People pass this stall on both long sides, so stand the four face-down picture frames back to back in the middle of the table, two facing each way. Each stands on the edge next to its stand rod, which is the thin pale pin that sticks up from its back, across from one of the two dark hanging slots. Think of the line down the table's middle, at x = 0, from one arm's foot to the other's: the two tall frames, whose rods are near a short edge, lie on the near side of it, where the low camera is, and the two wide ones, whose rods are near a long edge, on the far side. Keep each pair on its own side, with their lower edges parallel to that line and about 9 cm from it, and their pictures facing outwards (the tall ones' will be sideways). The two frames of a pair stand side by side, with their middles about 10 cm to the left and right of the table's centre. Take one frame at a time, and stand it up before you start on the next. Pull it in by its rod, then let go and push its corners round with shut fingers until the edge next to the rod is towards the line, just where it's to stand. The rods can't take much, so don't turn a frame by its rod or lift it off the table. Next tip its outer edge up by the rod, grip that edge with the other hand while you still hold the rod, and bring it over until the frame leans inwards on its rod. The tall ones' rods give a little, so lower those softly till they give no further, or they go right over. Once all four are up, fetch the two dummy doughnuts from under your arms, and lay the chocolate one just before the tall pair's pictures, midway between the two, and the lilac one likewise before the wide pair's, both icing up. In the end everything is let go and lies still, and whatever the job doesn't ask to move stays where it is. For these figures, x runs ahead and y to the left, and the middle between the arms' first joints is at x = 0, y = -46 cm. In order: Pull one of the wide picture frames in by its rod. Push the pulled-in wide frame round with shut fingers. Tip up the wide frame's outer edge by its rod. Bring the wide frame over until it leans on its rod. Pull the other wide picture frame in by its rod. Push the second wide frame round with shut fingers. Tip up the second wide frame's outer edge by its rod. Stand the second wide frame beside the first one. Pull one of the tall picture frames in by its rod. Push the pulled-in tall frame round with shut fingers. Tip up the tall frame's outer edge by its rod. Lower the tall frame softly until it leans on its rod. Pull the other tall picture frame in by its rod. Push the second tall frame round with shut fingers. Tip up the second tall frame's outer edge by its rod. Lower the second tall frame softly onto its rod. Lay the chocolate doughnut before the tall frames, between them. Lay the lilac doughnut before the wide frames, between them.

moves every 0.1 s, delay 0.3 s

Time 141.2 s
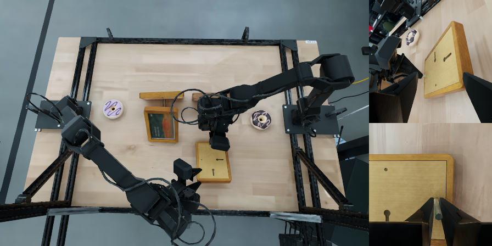C573 R526710296476581446497554584006 L514690269572550548499570429051

R500500503490499500494
R500501503491500500495
R501501502496500500495
hold
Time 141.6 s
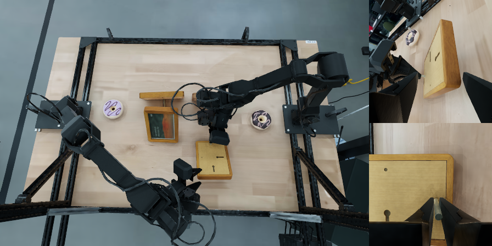C573 R526710297476573436497565576006 L514690269572550548499570429051

hold
hold
hold
L505502501497500500500
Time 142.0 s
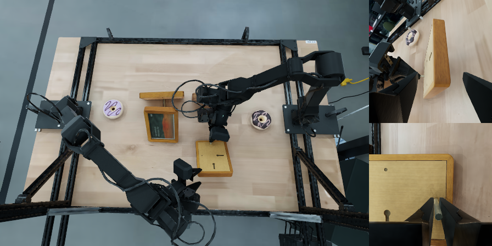C573 R526709298476571433496568573006 L514690269572550548499570429051

L509503502494499500500
L511504503495499500500
L511506505
L510507505499500499490
L510508506499500500490
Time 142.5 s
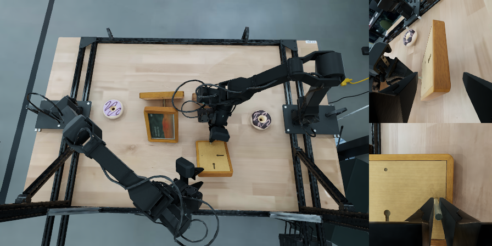C573 R526709298476571433496568573006 L517691270572552547500566425051

L511508506500500500494
L508505504
L503502501
hold
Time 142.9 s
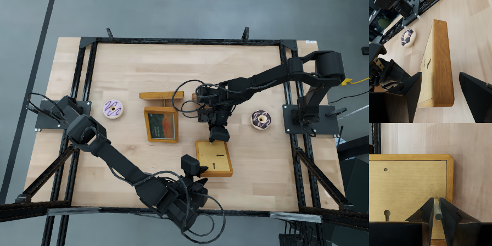C573 R526709298476571433496568573006 L521694272572552546500566425042

L500501499500500500460
L500500500500500500460
L500500500500500500471
L500501500500500500476
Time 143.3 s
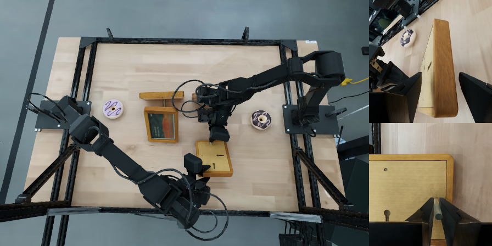C573 R526709298476571433496568573006 L522694273572552546500566425029

L500500500500500500476
L500499499500500500476
R500499499500500500525
R500500499499500500525
R505497500500500500520
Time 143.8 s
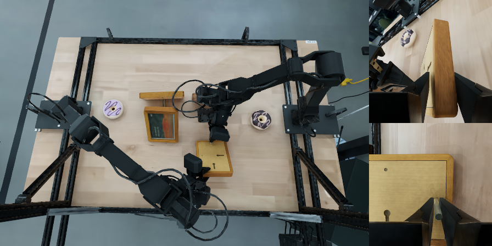C573 R526709298476571433496568573006 L522694273572552546500566425024

R509494500
R512493500
R512493500
R512493500
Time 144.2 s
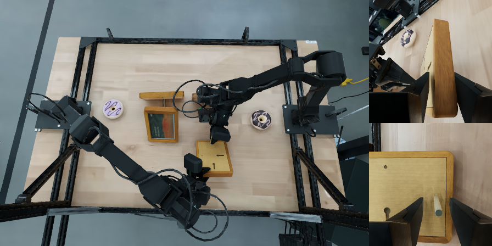C573 R528709297476571434497568573029 L522694273572552547500567425024

R512493499
R512492499
R512493499
R512493499 L500496504498501500490
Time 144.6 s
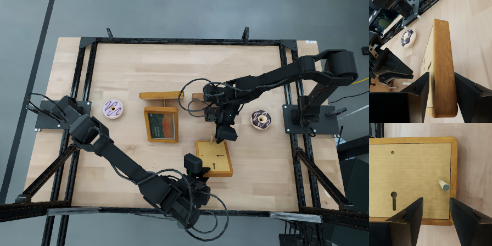C573 R533706297476571434497568573029 L522694273572552547500566425024

R512494498501500500500 L499492508496500500490
R512494498 L499492510495500500490
R512494498502501501500 L500490511495500500490
R513495497502501501500 L499492511495500500490
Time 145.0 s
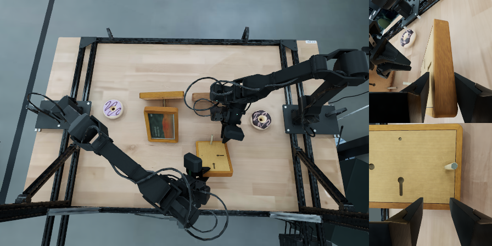C573 R538703297476571434496567574029 L522693274572553545500564423024

R512495496503501501500 L499491511495500500490
R512495496503501501500 L499492511495500500490
R513496495503500501500 L499493513495501500490
R513497495503500500500 L499493513494501500490
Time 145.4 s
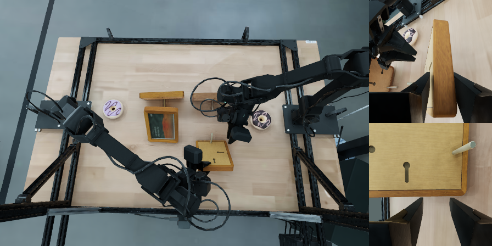C573 R543702296475573436497565576029 L522689278572556541501558419023

R512496496503501500500 L499494512493500500490
R512495496503501501500 L499494513492500500490
R513496496503501501500 L499495512491500500490
R512496496503500501500 L499495513491500500490
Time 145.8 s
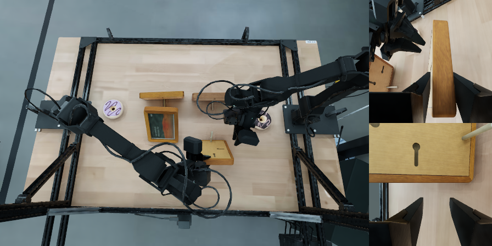C573 R548700294475576440496561579029 L522686283572560535500551414022

R513496496503500501500 L499496513491500500490
R513496498504501500500 L500496513490501499490
R513497500505501500500 L499496513490501499490
R513499503505501499500 L499497513490500500490
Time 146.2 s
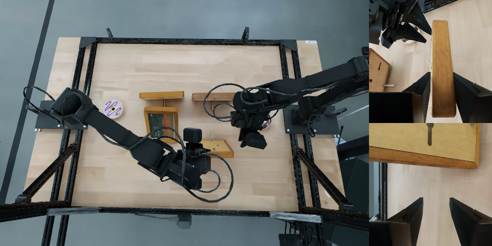C573 R554699292473578444496557582029 L521684288572564528501540408021

R512499505506500500500 L499497513490500500490
R511500507506500500500 L499497512490501500490
R511501508506500499500 L499498513491501500490
R509502510506500499505 L499499513491501500490
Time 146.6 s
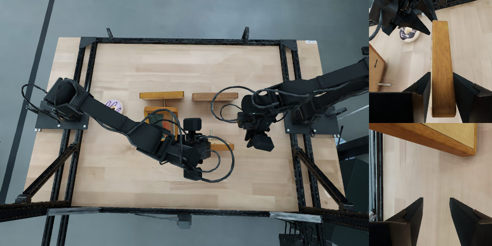C573 R559698293474583450497551586029 L521683293572566519501526403021

R508503511506500499505 L499499513491500500490
R507503512506500499505 L499498513490500500490
R507503512506500498500 L499498514490500500490
R508503512506500498500 L499500514490501500490
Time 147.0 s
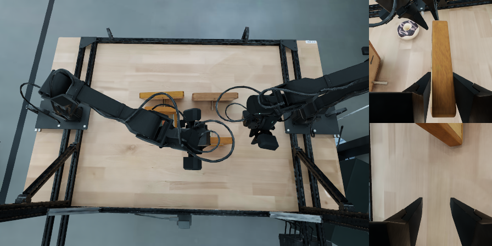C573 R563700297475587457497543590033 L521683298573568509500513401021

R507502512505500499500 L499500513490500499490
R507503512506500499500 L499499513490500499490
R507503512506500499500 L499500513491500500490
R507503511506500499505 L499500513491501500490
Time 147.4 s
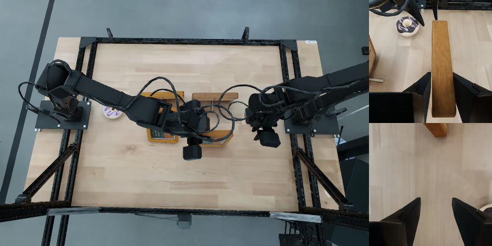C573 R566701302478591464498536593035 L521683304572569499501498400021

R507503511506500499505 L499500513491501499490
R507503512506500498500 L499501515490500499490
R507503512506500498500 L499500514490500499490
R507502512506500499500 L499501513491500500490
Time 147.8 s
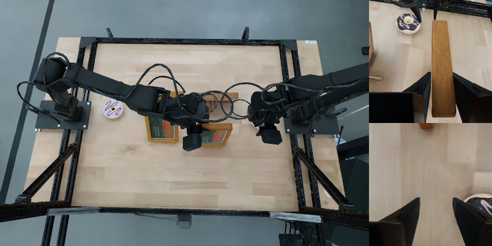C573 R569703306480594472499528596039 L521683309572568491501485401021

R507502512506500499500 L500501512491501500490
R507503512506500499505 L500501510492501500490
R506503513506500499505 L500502509494500500490
R506503513506501499505 L499502508494500499490
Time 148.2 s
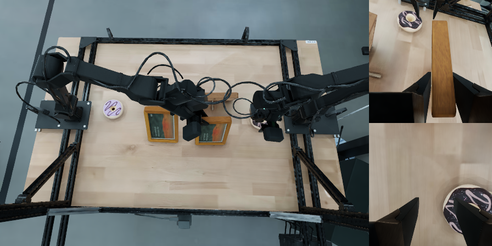C573 R572704311482596480499520598039 L521684313572566481501472404021

R507503512506500499500 L499501507494500499490
R507503511506500499500 L500502508494500500490
R507503512506500499500 L500501509495500500490
R507503512506500499500 L500503508494501500490
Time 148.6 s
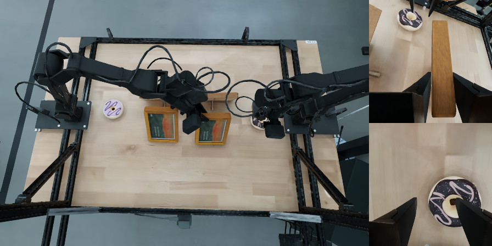C573 R575705316484598488499512599045 L521685317573564476501463407021

R507503512506500499500 L500502507494501499490
R504501507503500499500 L500503507494500499490
R501500502 L500502507495500500490
L500501504497500500490
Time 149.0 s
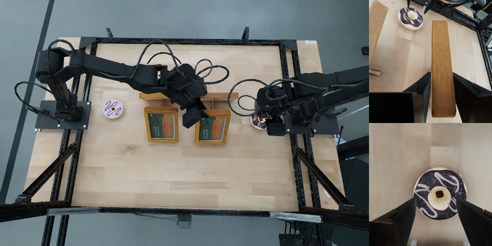C573 R578707321486599496499503600045 L521686320573562470501456410021

hold
hold
hold
L500499501500500500518
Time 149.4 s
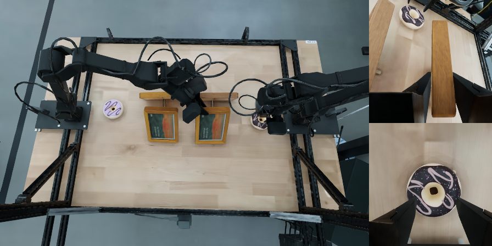C573 R579707322487599498499502600045 L521687321573560467501451413021

L500500501500500500518
L500500500500500500515
hold
hold
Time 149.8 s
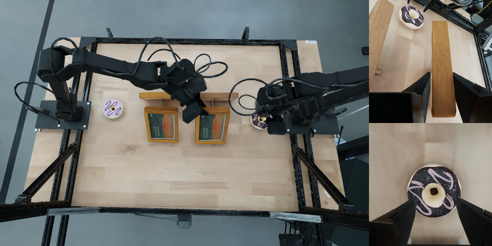C573 R579707321487599497499502600045 L521687321573560467501451413036

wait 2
L499495501
L498491503
L498492502
L498493502
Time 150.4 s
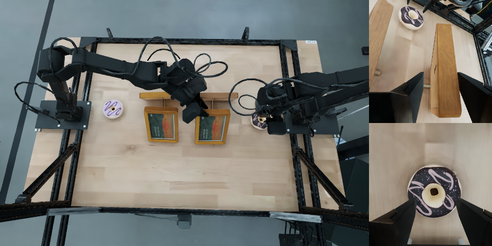C573 R579707321487599497499503600045 L521687321573560467501451413037

L498492502
L498491502
L498492501
L499493501
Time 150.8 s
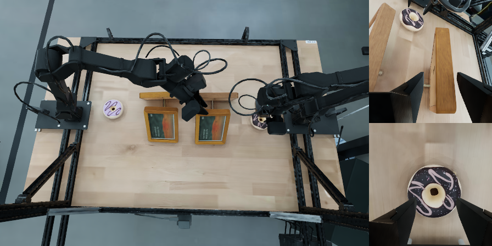C573 R579707321487599497499503600045 L520683322573560467501451413037

L499493502
L499493502
L499494501
L499495501
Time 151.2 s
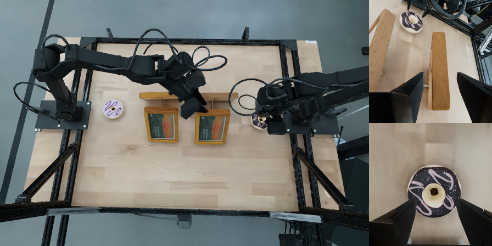C573 R579707321487599497499503600045 L519681323573560467501451413037

L499494501
L499494502
L498496502
L499496501
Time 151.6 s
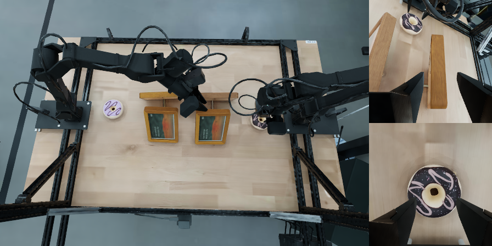C573 R579707321487599497499503600045 L519679324573560467501451413037

L499495501
L499495501
L499494501
L499496501
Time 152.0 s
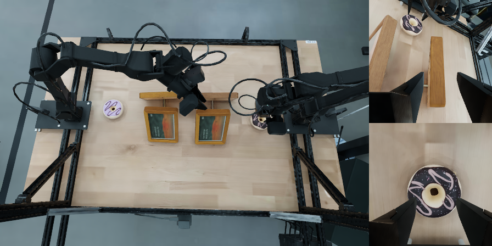C573 R579707321487599497499503600045 L518677324573560467501451413037

L499495500
L499495501
L500497501
hold
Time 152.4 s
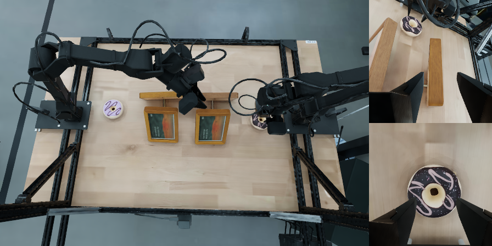C573 R579707321487599497499503600045 L518676325573560467501451413037

hold
hold
hold
L488502505502501502505
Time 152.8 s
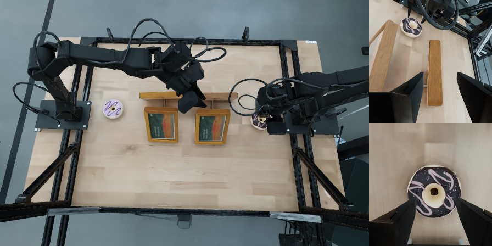C573 R579707321487599497499503600045 L518675325573560467501451413037

L477504510504502504505
L471506514505502506500
L470507515505501507500
L470506515505501506500
L469506515505502506500
L469506515505502506500
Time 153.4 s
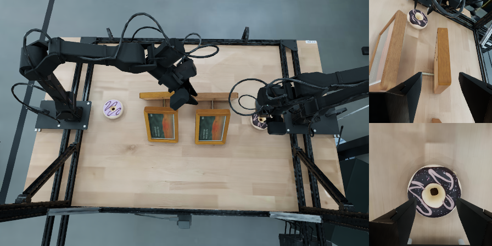C573 R579707321487599497499503600045 L508676330568567469502457410042

L469506515505502507500
L468505512505502507500
L467504511505501507500
L466504509505501507500
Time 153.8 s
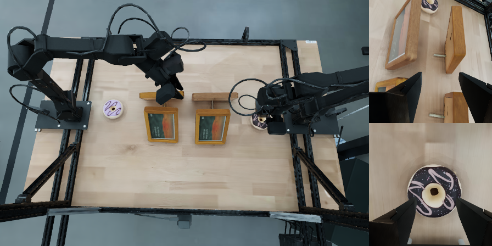C573 R579707321487599497499503600045 L495678336561574472503463407042

L466503507505502507500
L466502506506502507500
L466502505506502507500
L465502505505502507500
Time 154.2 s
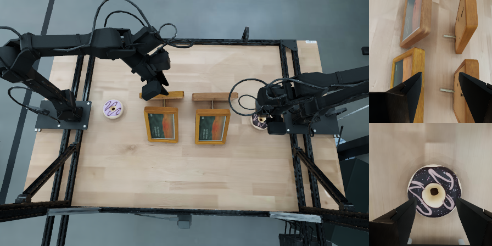C573 R579707321487599497499503600045 L482678340553581476504470405042

L465502505505502507500
L466501505506502507500
L466503505506502508500
L465503504506501507500
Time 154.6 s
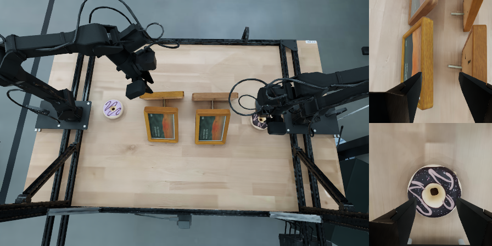C573 R579707321487599497499503600045 L468678343545587481503477403042

L465504504505501507500
L467509502505502507505
L468513501505502507505
L472519498505502506500
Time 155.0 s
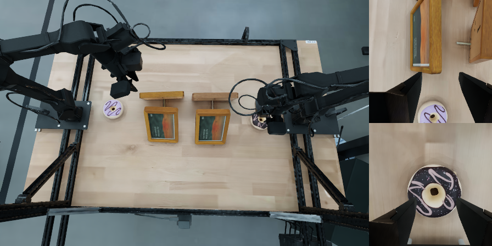C573 R579707321487599497499503600045 L454679345536593487503485401042

L475522497504501505500
L477526495504501505500
L479526495504501504500
L480527494503502505500
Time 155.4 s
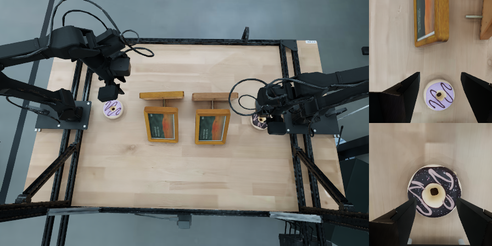C573 R579707321487599497499503600045 L442685344527596492501492400046

L480527495503501505500
L487517497502500503500
L489514497502500502500
L489514497502500502500
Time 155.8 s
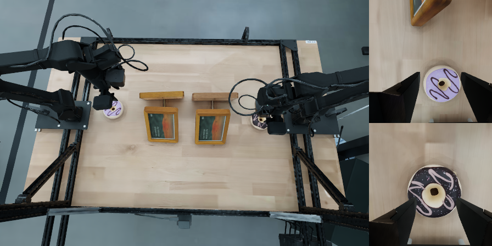C573 R579707321487599497499503600045 L434695342521598496499496400046

L487517496501501503500
L492510498
L494508499501500501500
L495508499
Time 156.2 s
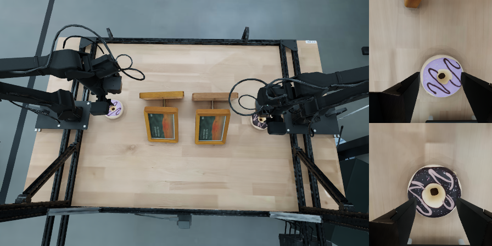C573 R579707321487599497499503600045 L429701341518598498498499400046

L494508499502501501500
L495507499
L496505499
L497504499500500501500
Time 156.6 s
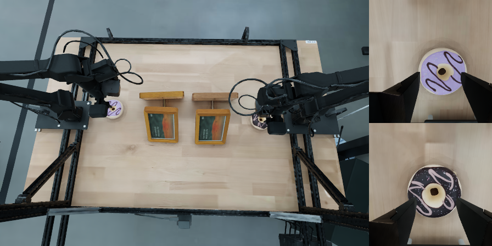C573 R579707321487599497499503600045 L427704340517599499497500400046

L497504499
L497504499
L497504499501500501500
L498503500
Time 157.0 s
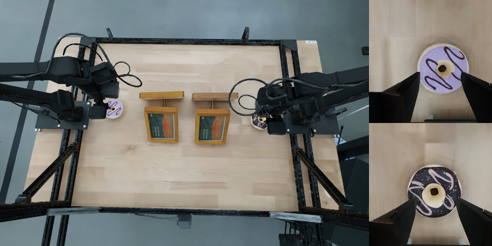C573 R579707321487599497499503600045 L425706340516599500497500400046

hold
hold
hold
hold
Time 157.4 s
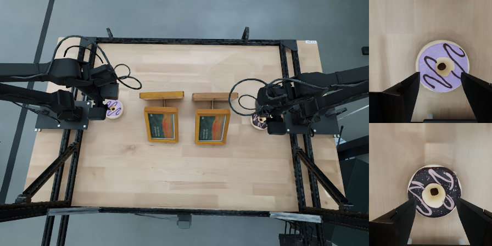C573 R579707321487599497499503600045 L424707340515599501497501400046

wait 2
R500502496 L500503503
R500505491 L500506507
R500507489 L499508508
R501507490 L499508508
R500507490 L499508507
R499506490 L499509506
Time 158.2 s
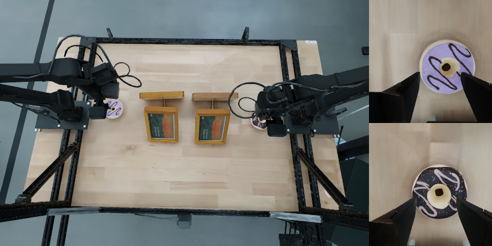C573 R579708318487599497499503600045 L424709342515599501497502400046

R500504494 L500505503
R500506498 L500505501
R500508499 L501507501
R500508498 L500508501
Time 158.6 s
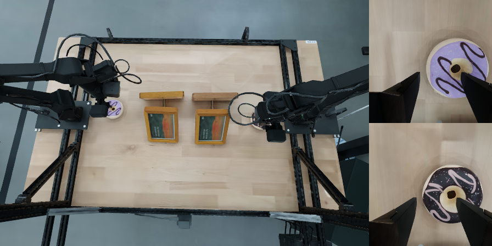C573 R579711315487599497499503600045 L424712344515599501497502400046

R500507499 L500507500
R500507500 L500506500
R499506501 L500506500
R500506500 L501505500
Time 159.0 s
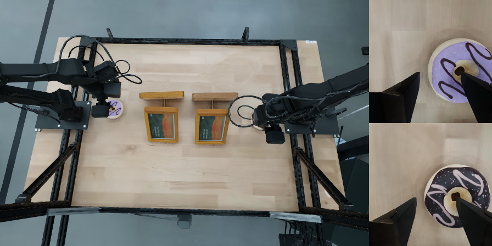C573 R579714314487599497499502600045 L424714345515599501497502400046

R500504500 L500503499
hold
R501501500499500500460 L499500499500500500460
R501500499499500500460 L499500500500500500460
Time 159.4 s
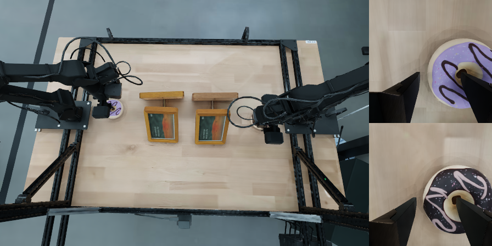C573 R578716315487599498499502600045 L425716345515599501497501400046

R501501499499500500462 L499501500500499501464
R500501499499500500462 L500501500500500500464
R501500499500500500462 L500500500500500500464
R501495499 L499495500
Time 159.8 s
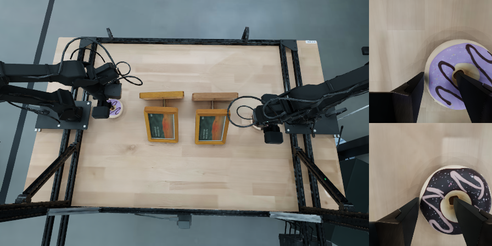C573 R578716315486599498499502600039 L424716344515599501497501400036

R501491499 L500490500
R500487500 L500487500
R500487500 L500487500
R500492500 L501491500
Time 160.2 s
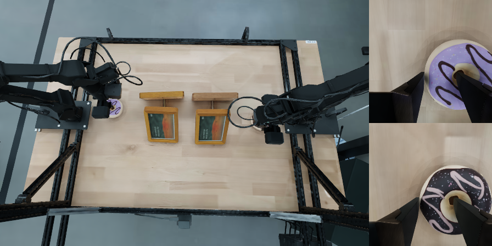C573 R579714315487599497499502600039 L424715344514599501497501400036

R500497500 L501497500
hold
hold
hold
